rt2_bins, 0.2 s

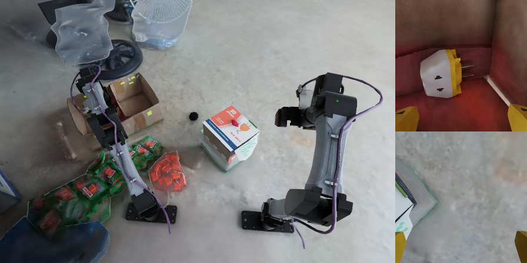R 280 -277 305, 47 0 -88, -2 -100 -1, 93. L 485 528 92, 36 8 -93, 76 55 34, 73. Camera -180 36 894, 56 4 -83, 7 -100 0

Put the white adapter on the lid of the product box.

0 128 128 128 128 128 128 0 131 128 117 127 129 127 53
